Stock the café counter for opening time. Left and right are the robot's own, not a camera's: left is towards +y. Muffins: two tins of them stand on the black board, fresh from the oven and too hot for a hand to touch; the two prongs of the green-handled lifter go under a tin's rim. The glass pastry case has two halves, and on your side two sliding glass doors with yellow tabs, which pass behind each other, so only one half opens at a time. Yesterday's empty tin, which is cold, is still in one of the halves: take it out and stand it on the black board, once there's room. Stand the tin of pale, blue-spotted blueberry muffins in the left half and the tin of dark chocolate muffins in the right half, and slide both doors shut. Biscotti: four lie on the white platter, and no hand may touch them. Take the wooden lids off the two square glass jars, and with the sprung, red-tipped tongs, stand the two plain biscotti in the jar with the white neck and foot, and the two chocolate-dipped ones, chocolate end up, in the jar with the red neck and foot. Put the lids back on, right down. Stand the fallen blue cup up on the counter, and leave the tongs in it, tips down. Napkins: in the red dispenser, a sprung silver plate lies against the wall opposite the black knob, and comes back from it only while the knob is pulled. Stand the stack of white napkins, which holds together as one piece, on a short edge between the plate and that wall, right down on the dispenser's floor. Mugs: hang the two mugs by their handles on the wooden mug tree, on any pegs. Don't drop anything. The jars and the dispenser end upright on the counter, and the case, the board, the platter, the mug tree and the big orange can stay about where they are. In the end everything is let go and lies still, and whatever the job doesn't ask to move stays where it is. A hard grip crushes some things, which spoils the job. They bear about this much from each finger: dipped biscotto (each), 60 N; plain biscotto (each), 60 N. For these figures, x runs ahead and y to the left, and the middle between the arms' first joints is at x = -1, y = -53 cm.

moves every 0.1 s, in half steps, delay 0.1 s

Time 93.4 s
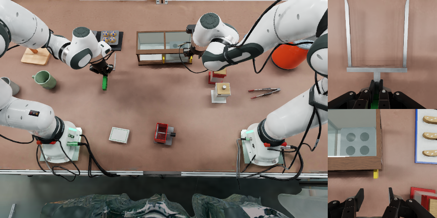C569 R541725412500597525600500502050e611594330 L413752400501600502600499504012e374595340

L494508522
L492508522
L492508522
L492506520
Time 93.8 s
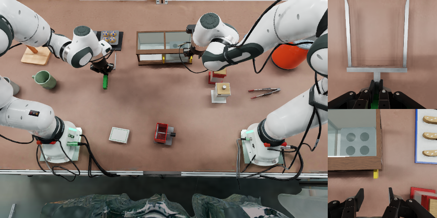C569 R541725412500597525600500502050e611594330 L413754403501600501600499504012e374596343

L492502516
L494498510
L494496508
L492494504
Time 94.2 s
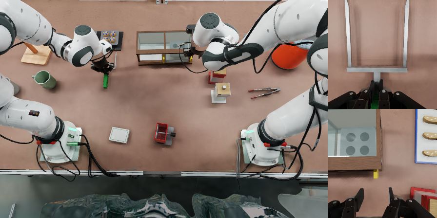C569 R541725412500597525600500502050e611594330 L413755404501600501600499504012e374597345

L492494504
L492494504
L492494504
L492494502
L496494500
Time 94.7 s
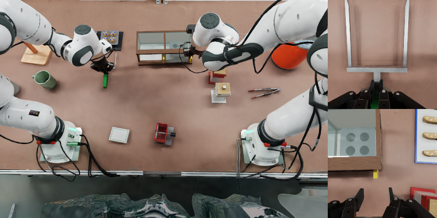C569 R541725412500597525600500502050e611594330 L413755405501600500600499503012e374597345

L498494498
L502496498
L502496498
L502496498
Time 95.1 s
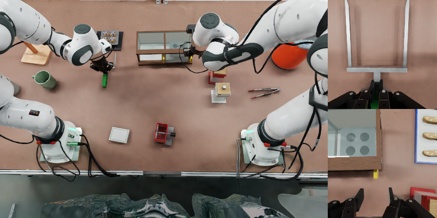C569 R541725412500597525600500502050e611594330 L412755405500600500600500502012e374597346

L500496498
L500496498
L498496498
L498496498
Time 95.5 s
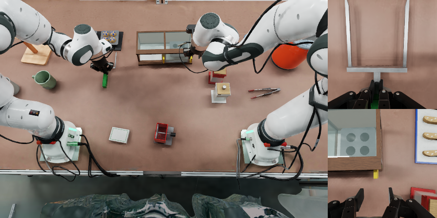C569 R541725412499597526600500502050e611594330 L412755405500600500600499502012e374597345

L498496498
hold
hold
hold
hold
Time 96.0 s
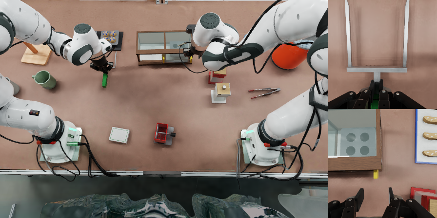C569 R541725412499597526600500502050e611594330 L412754405500600500600500502012e374597345

hold
hold
hold
hold
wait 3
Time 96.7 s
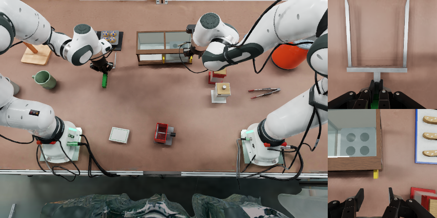C569 R541725412499597526600500502050e611594330 L412754405500600500600500502012e374597345

hold
L504502514
L506504528500502500490
L506504540
L507506550
L505510554
L503514556
L503520546
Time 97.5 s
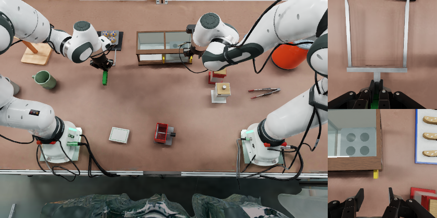C569 R541725412500597526600500503050e611594330 L412752409501600502600499503012e374597345

L502524534
L502524524496504502490
L500524520496506502490
L500522518496504502490
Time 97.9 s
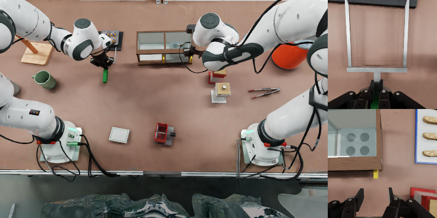C569 R541725412500597526600500503050e611594330 L413752412500600501600499503012e374598347

L500520518
L502520516
L504516512
L506510506
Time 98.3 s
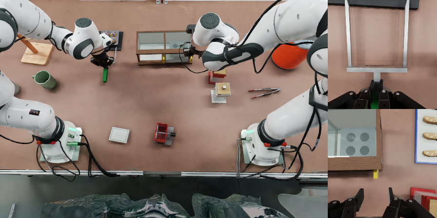C569 R541725412500597526600500503050e611594330 L412754414500600500600500502012e374599349

L506502500
L504496510
L500494522
L498494534
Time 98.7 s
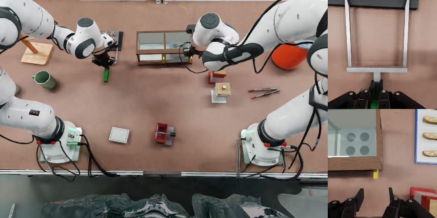C569 R541725412500597526600500503050e611594330 L413756415500600499600500501012e374601352

L496496540
L499500542
L499502542
L501504544
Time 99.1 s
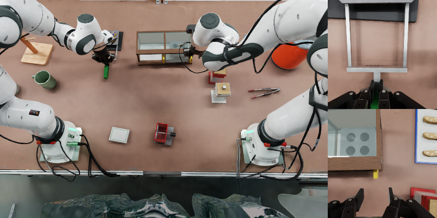C569 R541725412500597526600500503050e611594330 L413755422499600500600501501012e374602354

L501502546
L499502550
L499500554
L499500552
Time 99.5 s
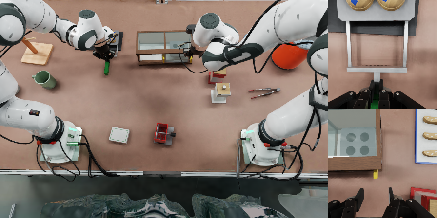C569 R541725412500597526600500503050e611594330 L413755427499600500600501501012e374604357

L499500548
L498502540
L498500526
L498500520
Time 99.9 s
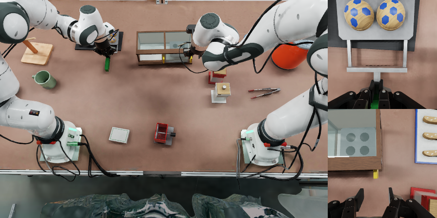C569 R541725412500597526600500502050e611594330 L413755435499600500600501501012e375607361

L498498518
L498496520
L496496522
L496498522
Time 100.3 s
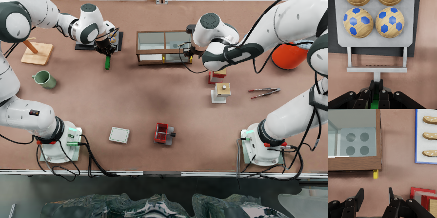C569 R541725412500597526600500502050e611594330 L413755437499600500600501501012e375608362

L496498518
L496498512
L498498506
L498498504
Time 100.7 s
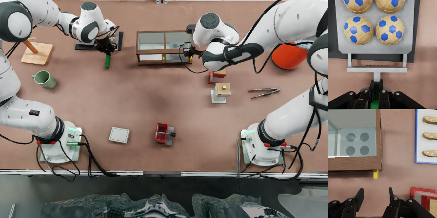C569 R541725412500597526600500502050e611594330 L413756439499600500600501501012e375609363

L496496502
L498496502
hold
L502496498
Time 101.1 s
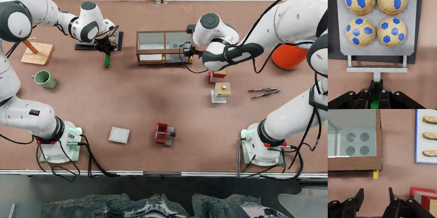C569 R541725412500597526600500502050e611594330 L412756440499600500600501502012e375609363

L504498496
L504498496
hold
hold
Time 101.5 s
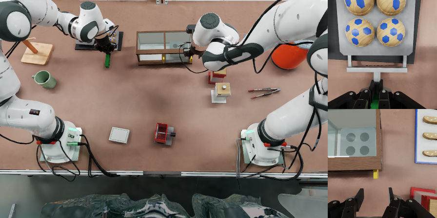C569 R541725412500597526600500502050e611594330 L413755440500600500600500501012e374609363

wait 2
L498486498
L498472498502500500490
L498458496
L498446494
L500442464
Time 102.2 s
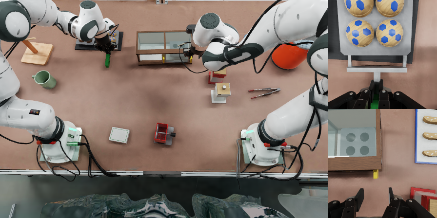C569 R541725412500597526600500502050e611594330 L413753440500600500600500501012e374608362

L501442436
L501454436
L509464418
L517472410502496496490
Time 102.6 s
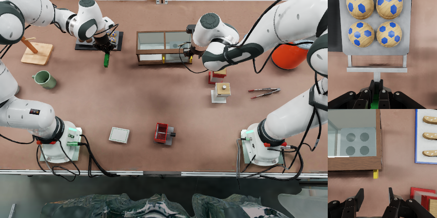C569 R541725412500597526600500502050e611594330 L414748435498600500600502499012e373604357

L525478406504494496490
L533482402504492496490
L537482400504492496490
L537482406504492496490
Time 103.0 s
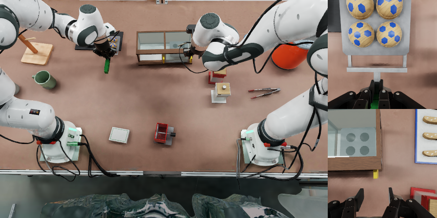C569 R541725412500597526600500502050e611594329 L417747423498600499600502498012e374600350

L539480406506492494490
L537480406506492494490
L535480410506492496490
L533480408506492496490
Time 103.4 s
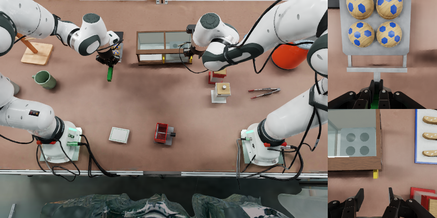C569 R541725412500597526600500502050e611594329 L422747410498600499600502498012e376597344

L535480408506492496490
L535480412506492496490
L535480410506492496490
L535480410506492494490
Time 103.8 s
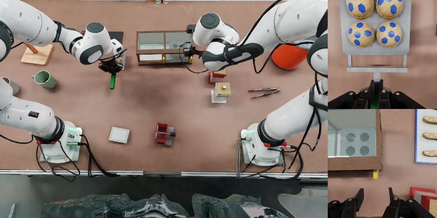C569 R541725412500597526600500502050e611594329 L428747395498600499600502498012e377595337

L533480414506492494490
L533482414508492496490
L533482412508492496490
L533482418508492496490
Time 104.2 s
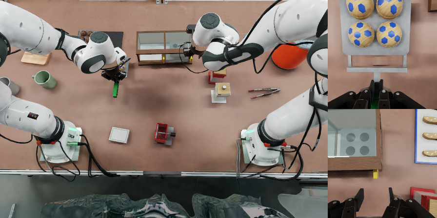C569 R541725412500597526600500502050e611594329 L433747384498600499600502498012e378593332

L541482420506492494490
L549482423506492494490
L551482431506492494490
L563484441506492494490
